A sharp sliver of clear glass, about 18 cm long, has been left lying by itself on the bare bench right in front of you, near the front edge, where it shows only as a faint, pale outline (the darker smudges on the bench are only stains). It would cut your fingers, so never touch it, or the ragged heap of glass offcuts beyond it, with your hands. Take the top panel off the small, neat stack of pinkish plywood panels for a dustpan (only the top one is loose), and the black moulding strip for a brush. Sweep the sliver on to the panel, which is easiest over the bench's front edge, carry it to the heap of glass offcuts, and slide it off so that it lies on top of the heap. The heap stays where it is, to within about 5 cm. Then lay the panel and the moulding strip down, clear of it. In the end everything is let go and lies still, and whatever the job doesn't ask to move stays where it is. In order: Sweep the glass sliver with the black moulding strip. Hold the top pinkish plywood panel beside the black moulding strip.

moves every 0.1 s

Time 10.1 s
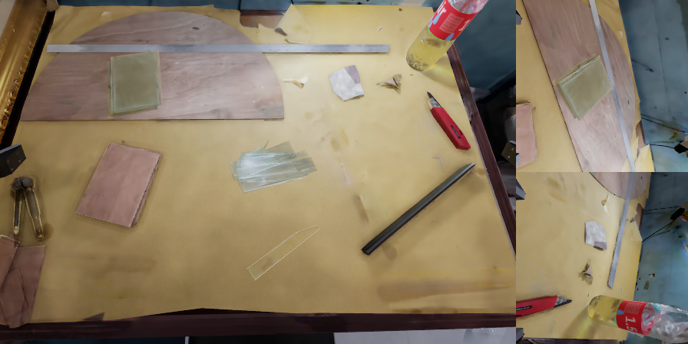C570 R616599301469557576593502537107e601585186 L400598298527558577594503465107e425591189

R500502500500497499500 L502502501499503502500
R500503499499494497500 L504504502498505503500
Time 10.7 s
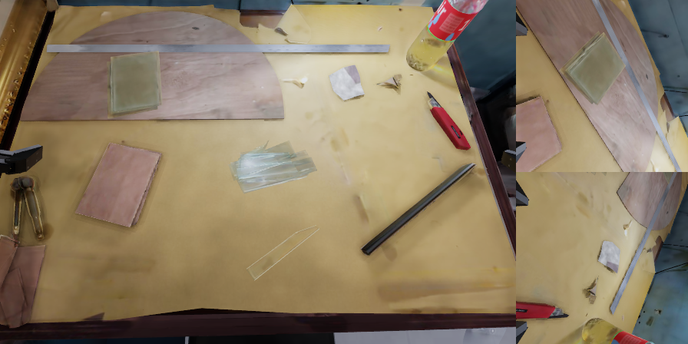C570 R617603301456564563577492563099e612577187 L405603301534571562581512443092e413584190

R504517495496478489491 L514518506491519512484
R504516495496477490494 L513518506491519512489
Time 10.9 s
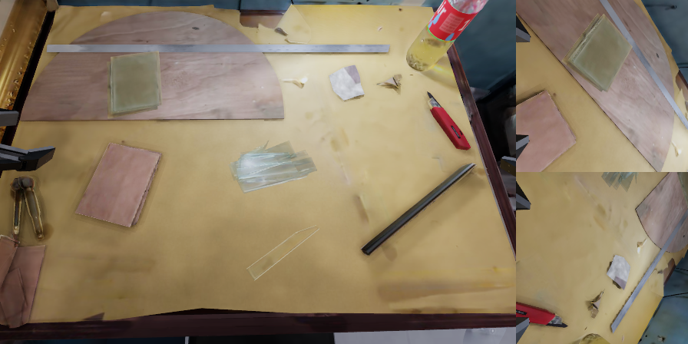C570 R617605300452568556568488572095e616574188 L407606302535576555574514434085e408581192

R504516495496477490491 L514517506491519512484
R505515497496477489493 L513516507492519512489
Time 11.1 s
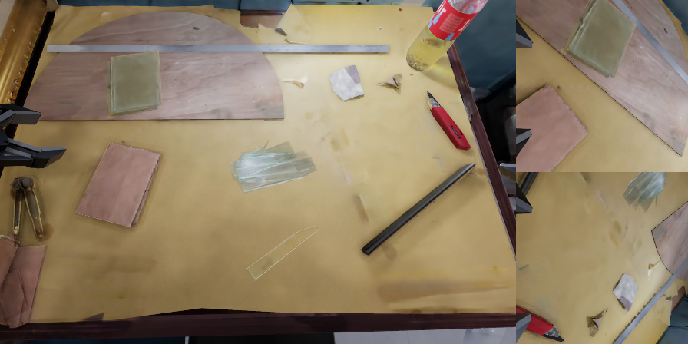C570 R618609298448574542549485586089e622569192 L410610303535583543560516421074e401576197

R504514497497477489490 L514516507492519512484
R504513497497477489493 L513517507491519512489
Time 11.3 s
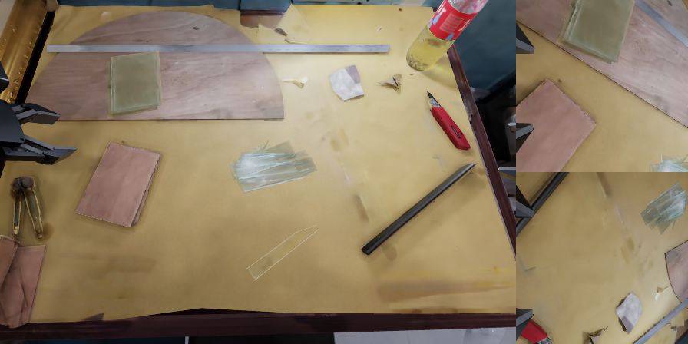C570 R618612297448579532532484593083e626565196 L413613305533588533547516413065e397572202

R504514497497478490491 L513516507491520512484
R504513498497477490494 L512515507492519513489
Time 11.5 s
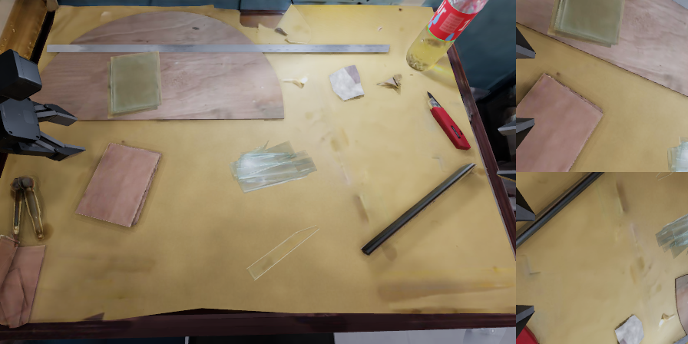C570 R619614297449583522515484598078e630562201 L416616306529593523533513406056e393568209

R504514498497477490491 L512515507492519513485
R504513498497478489494 L513515507492519512489
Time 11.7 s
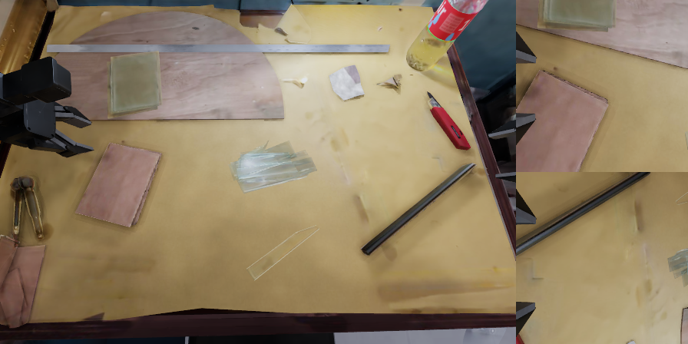C570 R619617296453588512497485599073e632559207 L418620307523596514518510402048e392566215

R504513498497478489491 L512515509492519512484
R504513499497478490494 L513515509492519512489
